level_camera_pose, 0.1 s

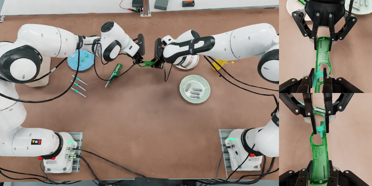R 68 972 538, -56 83 4, 7 0 100, 38. L -9 936 543, 44 90 2, 3 1 -100, 22. Camera 1050, -2 95 32, 100 2 0
R517743385444583504507500600038 L498734386544590502503501400022

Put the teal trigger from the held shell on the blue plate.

R517743385444583504507500600000 L486730386546589500500500400000
